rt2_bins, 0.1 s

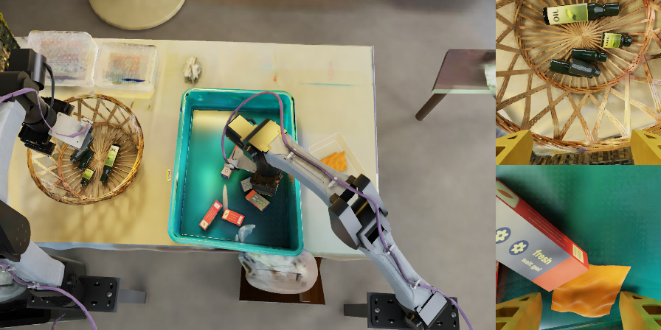R 311 -54 15, -4 -12 -99, 97 -24 -1, 50. L 340 433 181, 5 4 -100, -96 28 -4, 63. Camera -7 -13 1116, 30 2 -95, 6 -100 0

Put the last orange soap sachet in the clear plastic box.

0 128 128 128 128 128 128 132 128 128 128 128 128 128 81
